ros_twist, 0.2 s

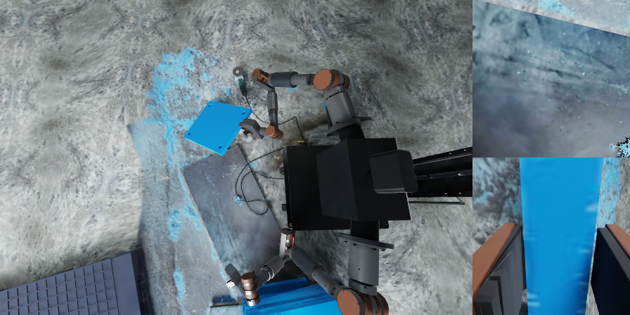R 388 -402 286, 67 -43 -60, 50 -33 80, 26. L 467 440 360, 29 -1 -96, 58 -80 19, 72. Camera 444 62 1497, -1 -21 -98, -100 3 0

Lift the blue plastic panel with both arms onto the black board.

right_twist: {linear: {x: -0.003, y: 0.059, z: 0.009}, angular: {x: 0.02, y: 0.03, z: -0.11}}
right_gripper: {position: 0.000}
left_twist: {linear: {x: 0.000, y: 0.000, z: 0.000}, angular: {x: 0.00, y: 0.00, z: 0.00}}
left_gripper: {position: 0.071}
